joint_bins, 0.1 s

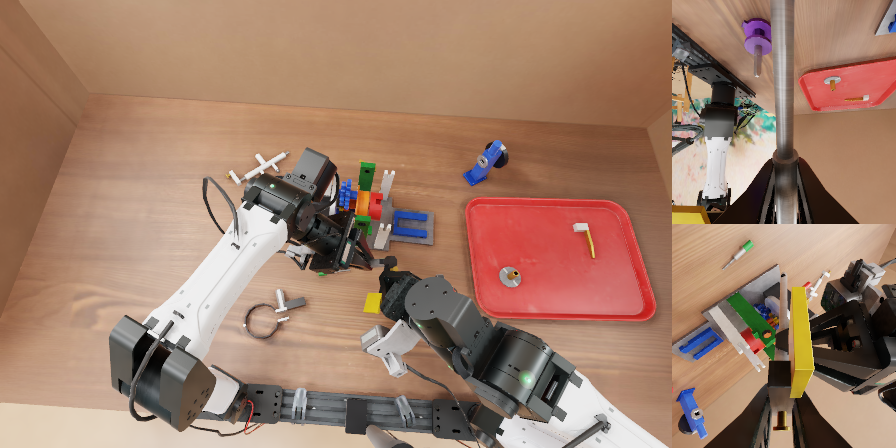R joints 56 59 61 -45 16 -108, 206 -26 271, 63 43 -65, 14 75 64, 14. L joints -24 93 82 -68 48 -106, 244 9 231, -18 -75 -64, 97 -23 0, 15. Camera 36 57 868, 40 1 -92, 7 -100 2

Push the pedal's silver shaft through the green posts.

128 128 129 127 127 129 0 128 128 128 128 128 128 85
